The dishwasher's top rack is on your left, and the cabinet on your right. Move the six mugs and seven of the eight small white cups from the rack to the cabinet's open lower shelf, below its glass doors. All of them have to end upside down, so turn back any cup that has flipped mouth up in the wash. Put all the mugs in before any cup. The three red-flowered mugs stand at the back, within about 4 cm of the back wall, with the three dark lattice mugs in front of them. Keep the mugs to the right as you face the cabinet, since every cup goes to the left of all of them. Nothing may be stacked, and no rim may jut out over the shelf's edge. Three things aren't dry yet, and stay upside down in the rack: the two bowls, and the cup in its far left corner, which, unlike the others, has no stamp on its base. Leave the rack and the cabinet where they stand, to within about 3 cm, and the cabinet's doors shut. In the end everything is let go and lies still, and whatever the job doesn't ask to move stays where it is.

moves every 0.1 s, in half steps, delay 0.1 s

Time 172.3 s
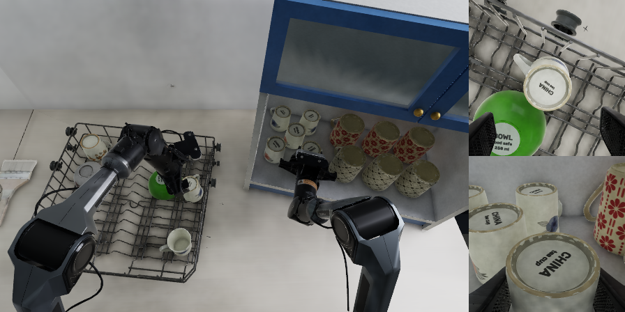C559 R567692372526524594596500473059 L473687343524597510537500407082

hold
hold
R500498500500500500515 L508522501496498501500
R500498500500500500515 L514544505491498501500
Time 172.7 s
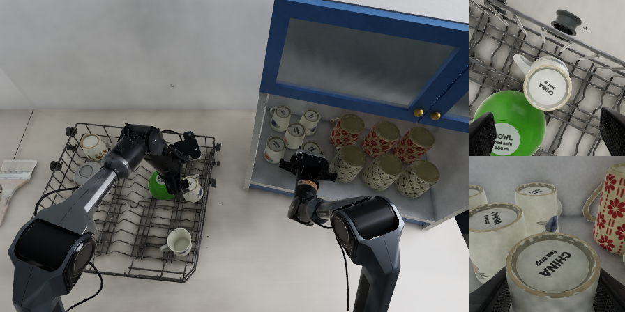C559 R567692372526524594596500473061 L473688343524597509537500407082

R500498500500500500512 L520560508490500503500
L522564506490498503500
R494494485 L522558506
R489488468 L519550506
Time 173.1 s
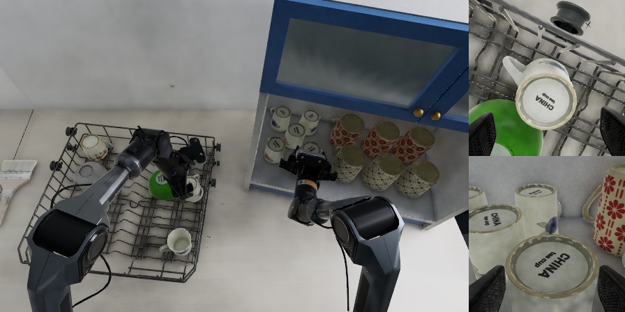C559 R567692371526524594596500473073 L476700344522598503536495407082

R485482444 L515534507
R478480432 L510524503
R469480429498500497500 L506514498
R463482431496498495500 L505508496
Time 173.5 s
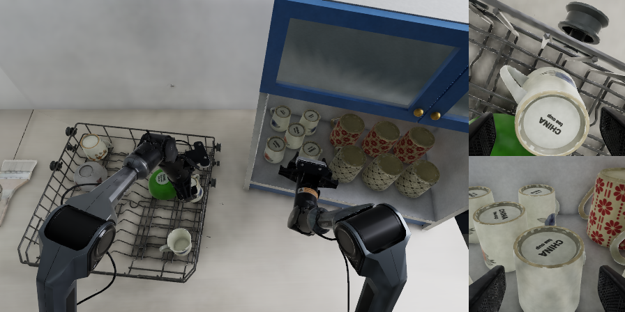C559 R564689362526524594596499474073 L477703345522598504537496407082

R454486432493494490510 L504504495
R452490433492492486510 L505504494
R451494432491490484505 L504504495
R451496432492490481500 L504504495
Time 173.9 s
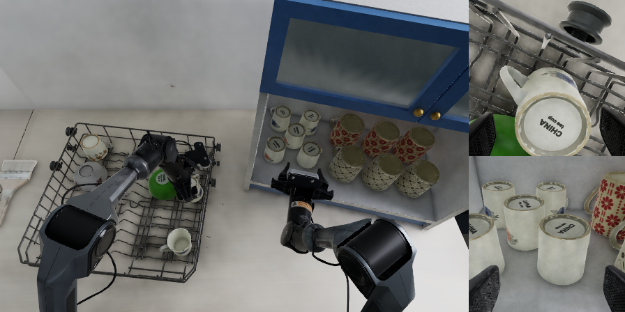C559 R556686352523525594597493479082 L477703345522598504537496407082

R453496431492488481500 L504504495499500498460
R457498430490486480500 L505502496499500498460
R455498431490484480500 L503502498500500500473
R454498432490482480500 L502500499500500500488
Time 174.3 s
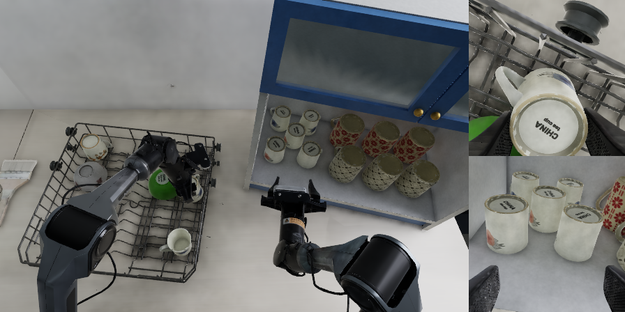C559 R548685340517527595598482488082 L477704345522597504537495407054

R449500436492480479500 L503478500502500499488
R447500437492480479500 L501456502503500498488
R446500435493478480500 L502430499506500495490
R446498435493476480500 L501404502513500493490
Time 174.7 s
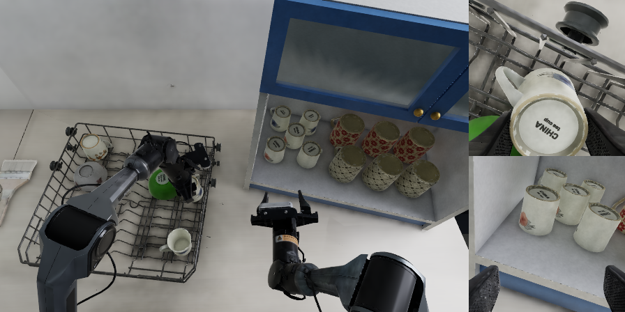C559 R538684330508529595596471501082 L478702344522597504537495407054

R444494442496476484500 L500392500517498493490
R440490447498476487500 L497392500519496492490
R437482457501476494500 L498398494516482491490
R433472465503478500500 L496406488511472492490
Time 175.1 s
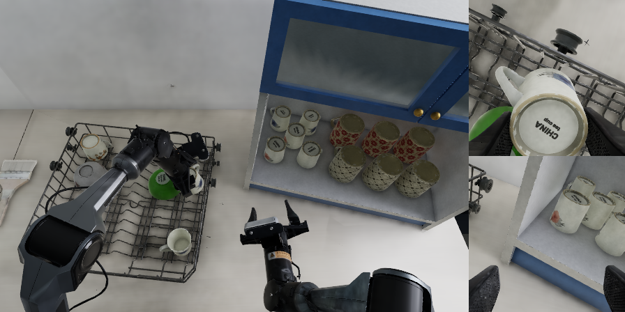C559 R529683321497530595592464515082 L478686344527595514540502408054

R427464471506480505500 L504418482504462492490
R424458476507480507500 L510426480501456492490
R428460483506484508500 L515438477497454490490
R434462491506486508500 L518444477496454488490
